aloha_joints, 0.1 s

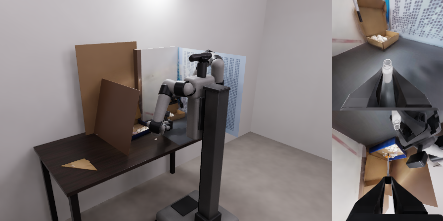R joints -99 32 -133 -92 -89 29 16, 397 -63 205, 36 73 -59, -89 45 1, 15. L joints 4 39 -48 -109 11 -4 -6, 370 -66 43, 55 -80 -26, -83 -57 0, 21. Camera -1056 1175 845, 72 -61 -34, -65 -76 0
[0.067, 0.687, -0.845, -1.897, 0.195, -0.073, -0.100, 0.23, -1.721, 0.554, -2.318, -1.609, -1.556, 0.507, 0.280, 0.17]

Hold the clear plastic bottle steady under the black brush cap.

[0.068, 0.686, -0.839, -1.877, 0.198, -0.085, -0.112, 0.17, -1.721, 0.554, -2.318, -1.609, -1.556, 0.507, 0.280, 0.10]
